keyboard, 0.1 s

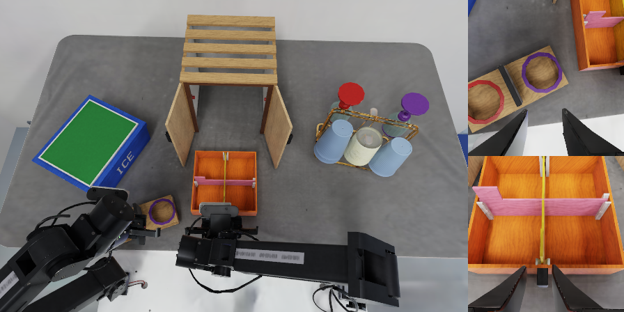R -25 769 170, 1 73 68, 100 1 -1, 22. L -217 672 133, 15 90 41, 99 -11 -11, 30. Camera 855, 1 92 40, 100 -1 0

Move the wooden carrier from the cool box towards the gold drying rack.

R> d3 r5 s8 L> a2 f6 w1 k1 q2 j1
